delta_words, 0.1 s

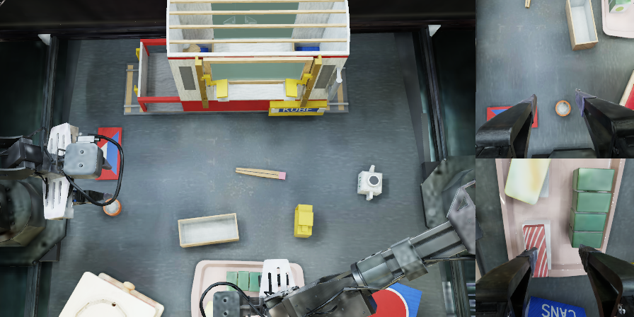R 63 910 -34, -15 99 0, -2 0 100, 43. L -231 796 175, 57 82 1, 3 -1 -100, 43. Camera 976, 0 96 26, 100 0 0

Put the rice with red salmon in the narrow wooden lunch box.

R right 8 up 5 near 11 tipleft 1 open 9 L right 0 open 1
